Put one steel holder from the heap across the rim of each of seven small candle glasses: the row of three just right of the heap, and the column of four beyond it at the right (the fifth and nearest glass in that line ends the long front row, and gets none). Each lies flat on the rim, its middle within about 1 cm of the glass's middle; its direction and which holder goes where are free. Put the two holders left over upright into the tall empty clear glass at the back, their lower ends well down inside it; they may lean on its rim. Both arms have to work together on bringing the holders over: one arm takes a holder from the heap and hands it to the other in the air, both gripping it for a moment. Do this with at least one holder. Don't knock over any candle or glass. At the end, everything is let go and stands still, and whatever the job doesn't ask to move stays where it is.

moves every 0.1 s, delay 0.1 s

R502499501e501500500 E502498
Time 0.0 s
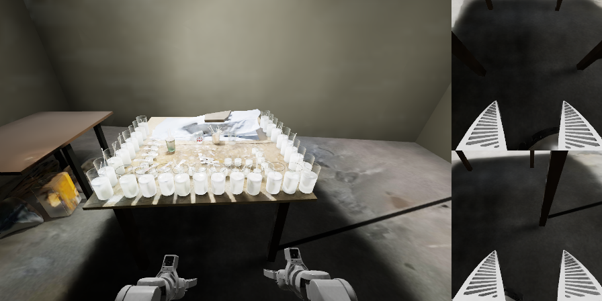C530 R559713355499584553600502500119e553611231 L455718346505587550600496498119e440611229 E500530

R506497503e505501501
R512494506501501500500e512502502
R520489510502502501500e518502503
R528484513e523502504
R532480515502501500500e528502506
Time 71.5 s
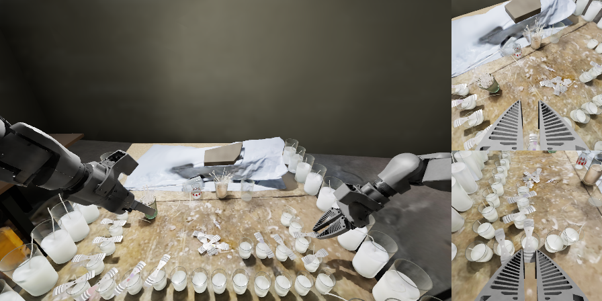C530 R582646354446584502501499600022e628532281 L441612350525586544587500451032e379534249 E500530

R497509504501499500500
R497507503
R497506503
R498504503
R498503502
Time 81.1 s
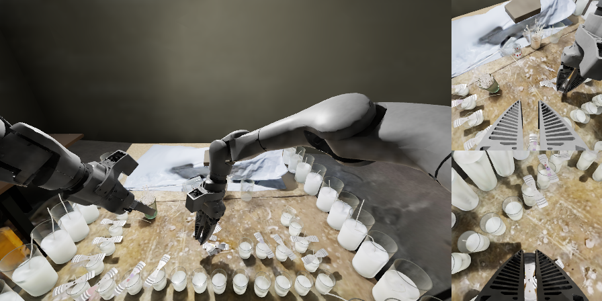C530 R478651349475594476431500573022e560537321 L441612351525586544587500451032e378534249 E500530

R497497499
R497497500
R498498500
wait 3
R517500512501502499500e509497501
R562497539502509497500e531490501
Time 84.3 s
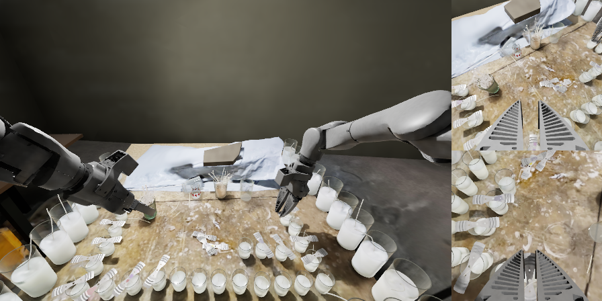C530 R556651380473596491464498593022e595533314 L441612351525586544587500451032e379534249 E500530

R497506499
R497505500
R498503500500499500514
R498502499499499500511
R498501499499500500505
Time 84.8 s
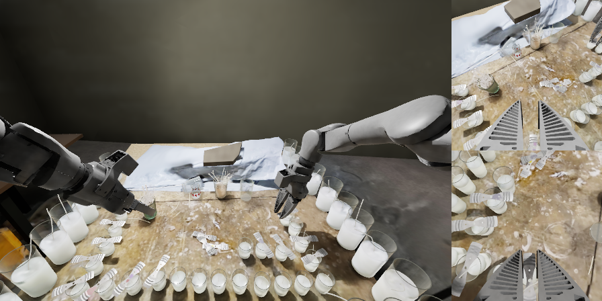C530 R556652380473596491463498593029e595534315 L441612351525586544587500451032e379534249 E500530

R498502499
R498501499
hold
R499498500
R500495500
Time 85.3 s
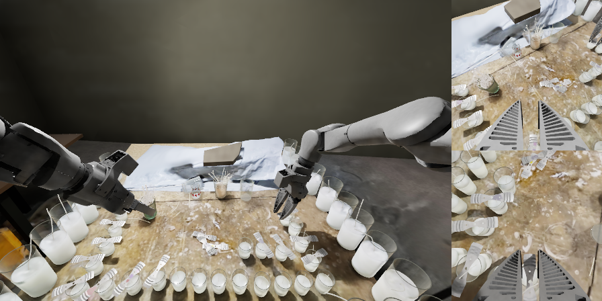C530 R555652379473596490463499593032e594535315 L441612351525586544587500451032e379534249 E500530

R500489501
R501484502
R502483501
R503483501
R503490501
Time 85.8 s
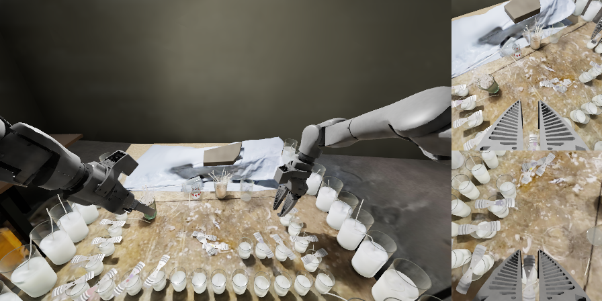C530 R554647379473596490463499593032e595531314 L441612351525586544587500451032e379534249 E500530

R503496501
R503499500
R503499500
R503499500
R503499500
hold
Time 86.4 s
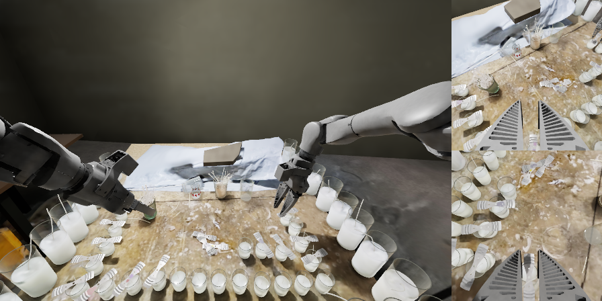C530 R555645380473596491463499593032e596529314 L441612351525586544587500451032e379534249 E500530

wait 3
L500500501e500499501
L502501503500500498500e500501502
L505501508500499496500e500503503
L507503513500497494500e500506505
L509501519501497493500e500508506
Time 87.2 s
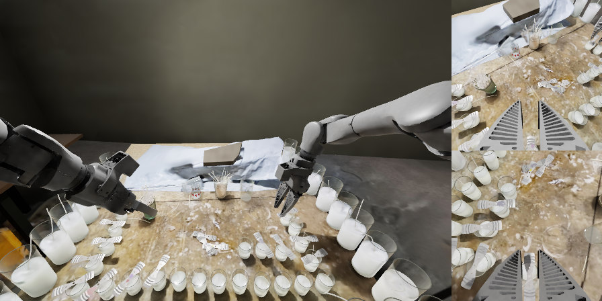C530 R555645380473596490463499593032e596529314 L443614352528586543587496451032e379535250 E500530

L512501523502497491500e501511508
L515499527502496490500e501512509
L518501529501496488500e502514512
L520497535503497488500e502514513
L522498537504498488500e503515515
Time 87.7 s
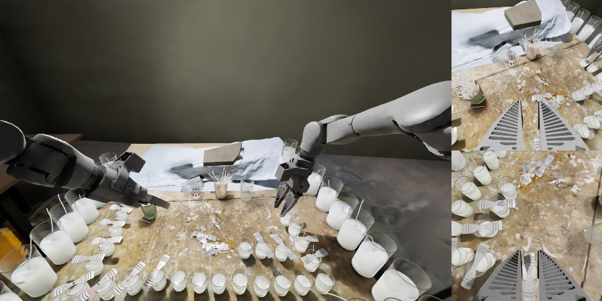C530 R555645380473596490463499593032e596529314 L451618364541579545588479456032e379541256 E500530

L525498538504498487500e504515517
L528498538504499487500e506515520
L531498539505501488500e507515523
L535497539505502489500e509513526
L538496537506504489500e511511529
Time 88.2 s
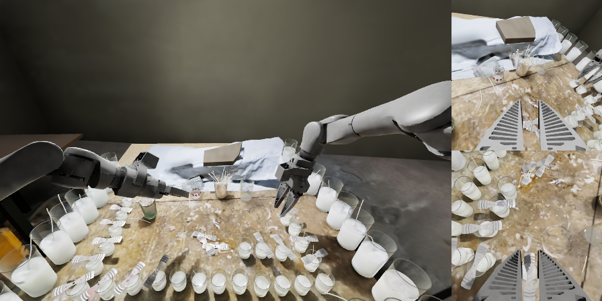C530 R555645380473596490463499593032e596529314 L467622380557567548581463454032e383549267 E500530

L540494535507506491500e513509530
L542496531507507493500e514507532
L545495527508509494500e516504533
L546496522509511496500e518501534
L546497515509513498500e519497534
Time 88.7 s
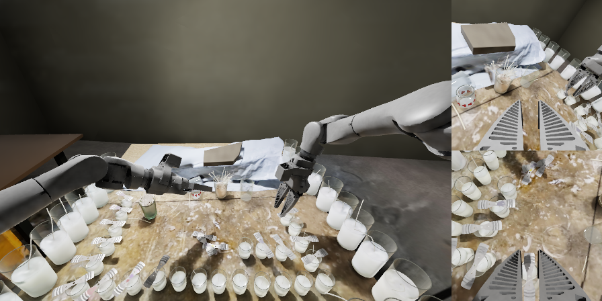C530 R555645380473596490463499593032e596529314 L487625390570556544570459441032e389553281 E500530

L545499509509515499500e521494534
L542501504509517501500e522491534
L537503499510519504500e523488532
L531505494510520506500e523485530
L523508489509520507500e522482528
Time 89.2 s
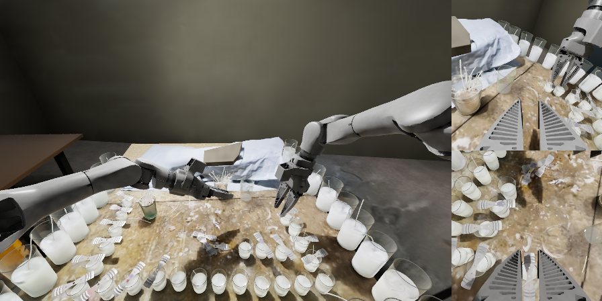C530 R555645379473596490463499593032e596529314 L507633388579554527548470418032e400550297 E500530

L514511487509521508500e522480525
L504513486509521510500e522479523
L495514486508521512500e521478520
L485514486507521513500e520478518
L476514488506519514500e519478515
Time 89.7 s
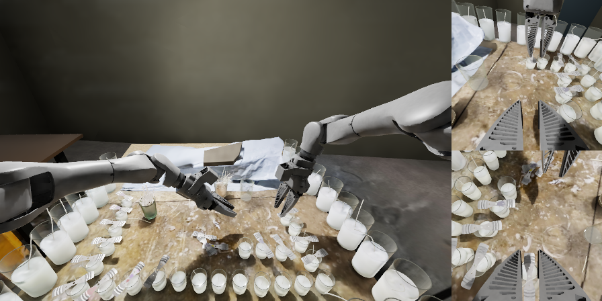C530 R555645379473596490463499593032e596529314 L509645376574567504517486402032e411541308 E500530

L469513491505518514500e517478513
L463510493504517514500e517479511
L460507496503516514500e515480509
L459504499503514513500e513482507
L461502500503511511500e510484505
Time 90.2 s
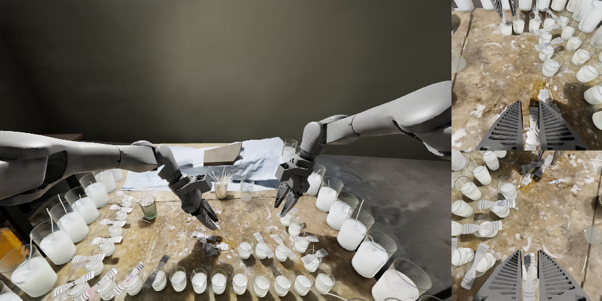C530 R555645379473596490463499593032e596529314 L487654369550586486487492401032e419531314 E500530

L464499501502509510500e508486504
L470497502501508509500e507489503
L478498502501506506500e505492502
L487499502501503503500e503495501
L495498502e501497500
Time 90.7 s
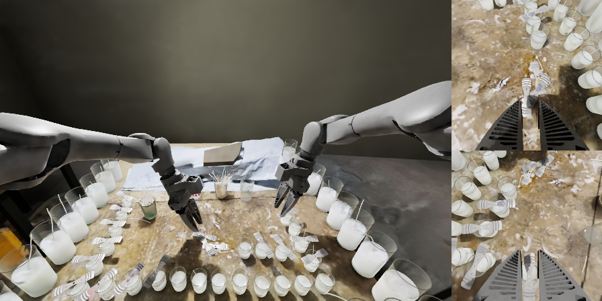C530 R555645379473596490463499593032e596529314 L474655368537591482477491403032e423526316 E500530

L499498502
hold
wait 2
L498505501
L497511501
L497516500500500501500
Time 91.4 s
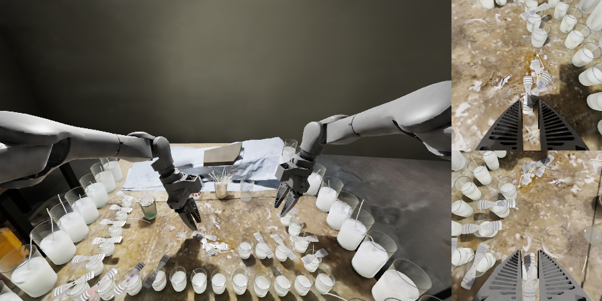C530 R555645379473596490463499593032e596529314 L473655369536592483477491403032e423527316 E500530

L498517500
L499517500500501501500
L499516499
L499514499
L500509500
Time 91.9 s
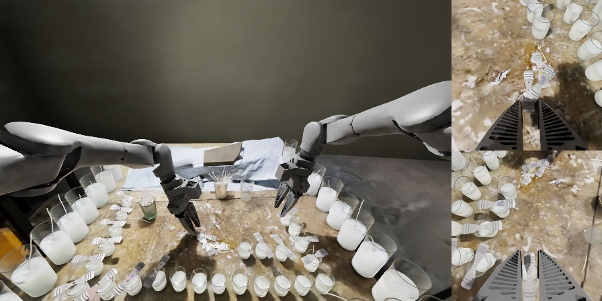C530 R555645379473596490463499593032e596529314 L472663369535592483476491403032e427531317 E500530

L501506500e506500502
L501506499e506500502
L502502502
L502501502
L502502501
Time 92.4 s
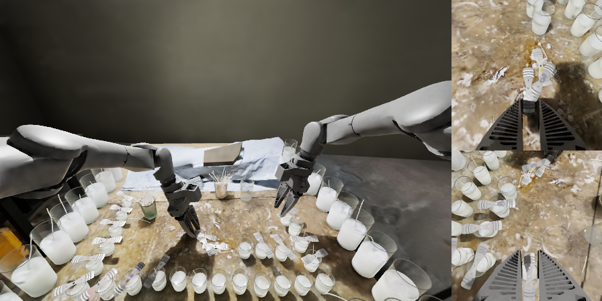C530 R555645379473596490463499593032e596529314 L472665369535592483476491403032e429533318 E500530

L502503499
L502503498
L501503499
L501503499
L502502499
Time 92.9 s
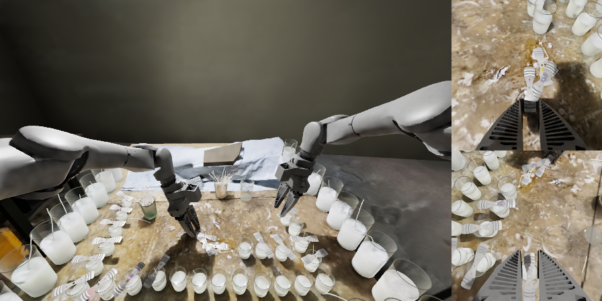C530 R555645379473596490463499593032e596529314 L471666370535592483476491403032e429534318 E500530

L502502499500499500495
L502501499500499500495
L500501499500500500495
L499500501500500500495
L499500501500500501495
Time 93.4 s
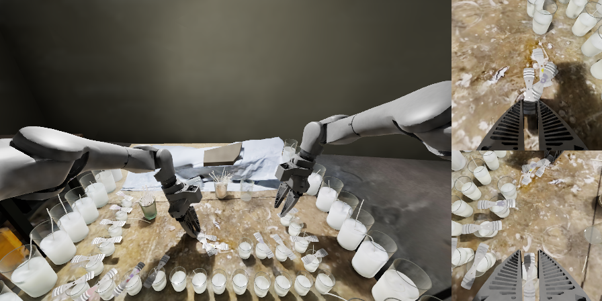C530 R555645379473596490463499593032e596529314 L472666370535592483476491403024e429534318 E500530

L501500499500500500495
L501500499500500500495
L499500501500500500495
L499500501500500500495
L500497500500500500509
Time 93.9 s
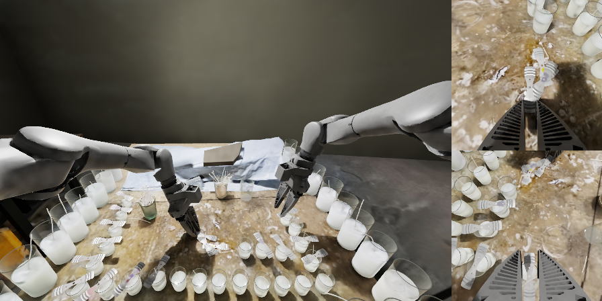C530 R555645379473596490463499593032e596529314 L472666370535592483476491403021e429533318 E500530

L501494499
L500489500
L499486501
L499485502
L499485501e500485500
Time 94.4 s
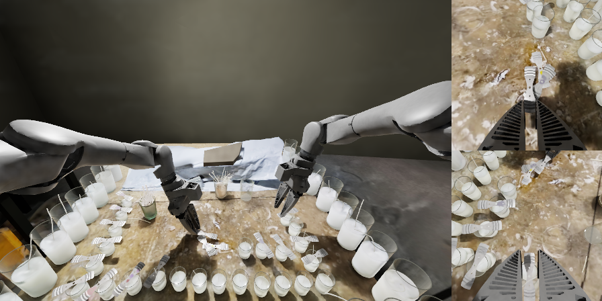C530 R555645379473596490463499593032e596529314 L472662369535592483476491403021e427530318 E500530

L499490501e502489501
L502493504
L503498502
hold
hold
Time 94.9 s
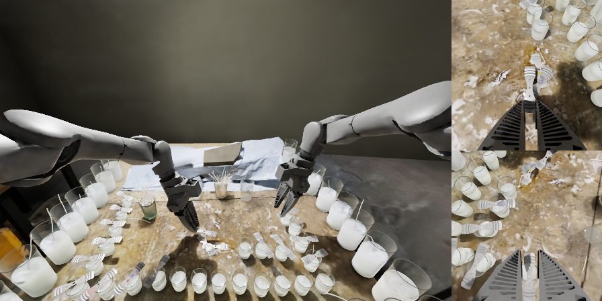C530 R555645379473596490463499593032e596529314 L472659369534592483476491403021e427527318 E500530

hold
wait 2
L507496502501499499500e500496500
L524486507503497497500e502486500
L542474511505494495500e504473500
L551464511506492494500e506462498
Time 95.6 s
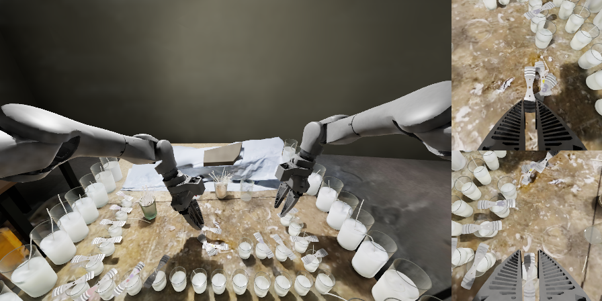C530 R555645379473596490463499593032e596529314 L479656371539591487479494402021e428523317 E500530

L547461506506489495500e507455495
L534464500505487498500e507452492
L517471494504487501500e506453489
L501479491503487504500e505458488
L492486490501489505500e504466488
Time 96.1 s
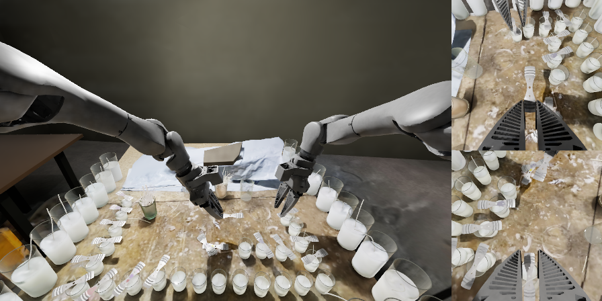C530 R555645379473596490463499593032e596529314 L497641371545589503502503400021e431503315 E500530

L490491492501493504500e503479492
L494496497501498503500e501490496
L497499499
L498500499
L498501499
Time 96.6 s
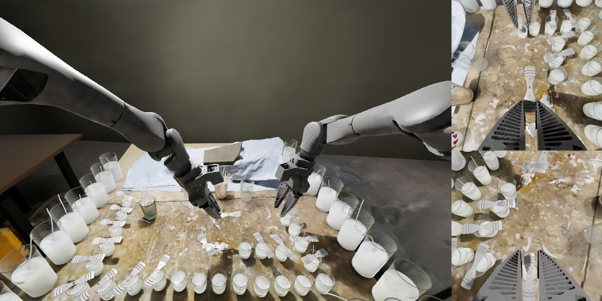C530 R555645379473596490463499593032e596529314 L495638369541591508510504401021e432495312 E500530

L498501499
L498501499
hold
hold
hold
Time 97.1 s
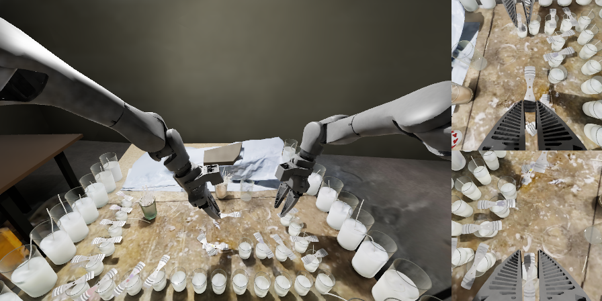C530 R555645379473596490463499593032e596529314 L494638368540591508510504401021e432495312 E500530

hold
R490499498500501503500e502497499
R465495493499506510500e506493497
R438487488498511517500e511488494
R424477484496515521500e514486492
R425470482495516522500e515485491
R440471483495513517500e513487491
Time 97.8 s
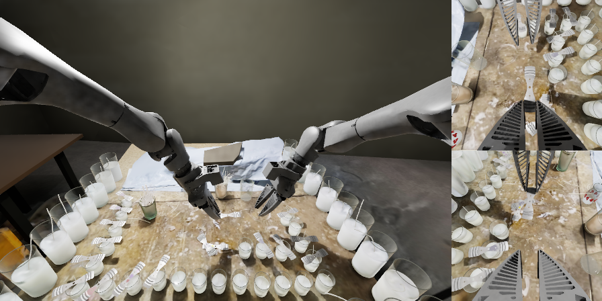C530 R525637373445583494484497599032e600525312 L494638368540591508510504401021e432495312 E500530

R463479488496508510500e509492494
R484489496498504505500e504496497
R496497501
hold
hold
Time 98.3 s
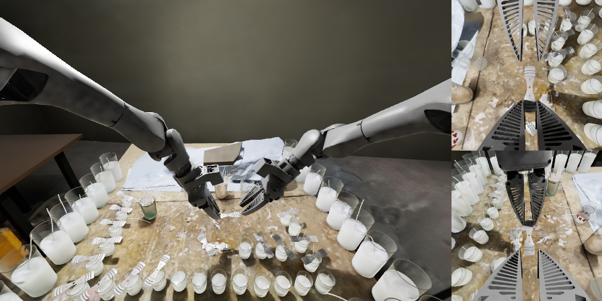C530 R516632369437577495492500600032e603522310 L494638368540591508510504401021e432495312 E500530

hold
hold
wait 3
R499502500501500499500
R497504499501500498500
R497505498
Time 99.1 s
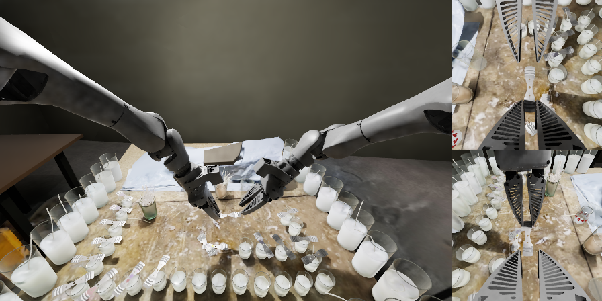C530 R515632370437577496492499600032e603522310 L494638368540591508510504401021e432495312 E500530

R499506498501500498500
R499506498501500497500
R499505497
R499504499
R500504499
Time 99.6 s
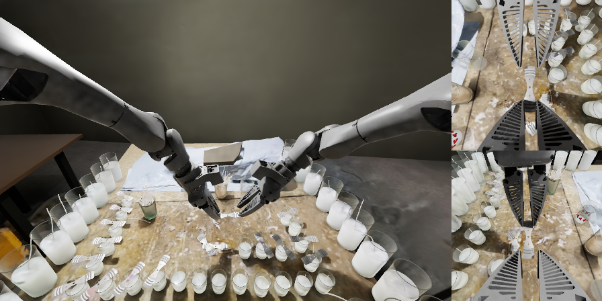C530 R513634369439579497492498600032e602521311 L494638368540591508510504401021e432495312 E500530

R500504499
R500505499
R499505499
R499504499
R499503499
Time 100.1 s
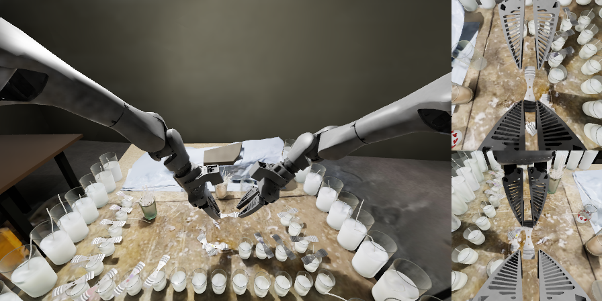C530 R513635369439579497492498600032e601521311 L494638368540591508510504401021e432495312 E500530

R499503500
R498504500
R498504500
R498503499
R498502499
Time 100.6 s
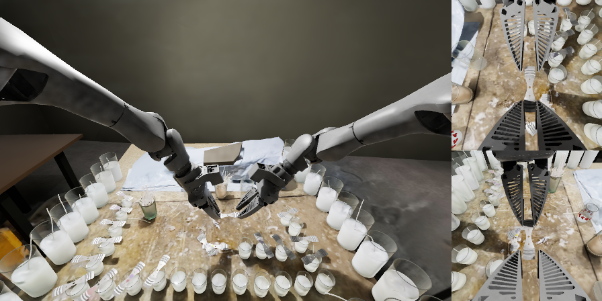C530 R512637369439579497492498600032e601522311 L494638368540591508510504401021e432495312 E500530

R498502499
R497503499
R498502499500499500495
R499501500500499500495
R499500500500500500495
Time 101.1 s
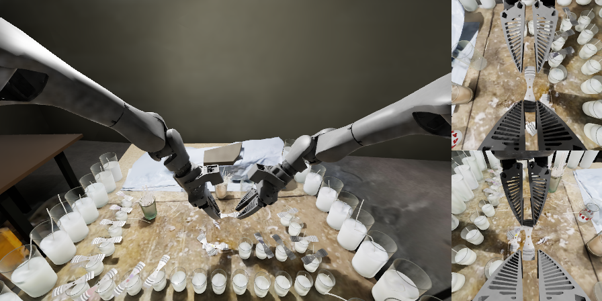C530 R512637369439579497492498600029e600522312 L494638368540591508510504401021e432495312 E500530

R498500499500499500495
R498500499500499500495
R499500500500500500495
R499500500500500500495
R499500500500500500495
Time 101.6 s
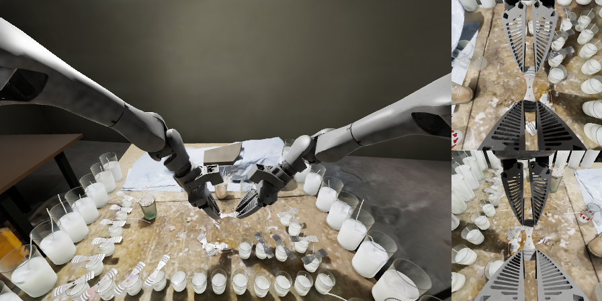C530 R511638369439579497492498600022e600523312 L494638368540591508510504401021e432495312 E500530

R500500500500500500495
R500500500500500500509
hold
hold
hold
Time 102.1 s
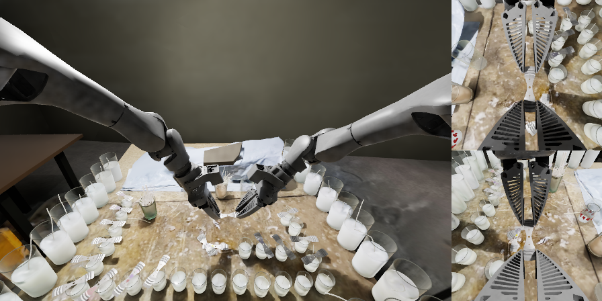C530 R511638369439579497492498600022e600523312 L494638368540591508510504401021e432495312 E500530

L500500500500500499514
L500500500500500499512
L500500500500500500507
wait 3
L497495500
L495489499
